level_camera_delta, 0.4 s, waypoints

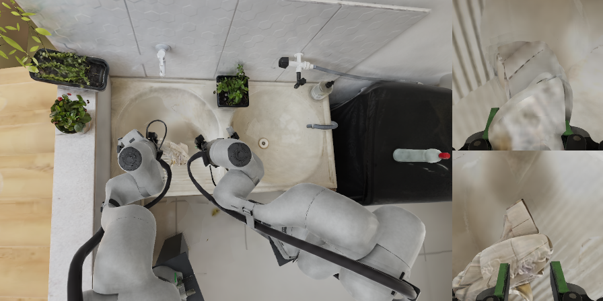R 58 989 137, -26 95 16, 58 28 -77, 40. L -128 1077 157, 9 97 24, 3 -24 97, 52. Camera 1170, 16 98 14, 99 -16 0

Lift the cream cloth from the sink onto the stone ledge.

R531447466525464510461 L486409466494492507460
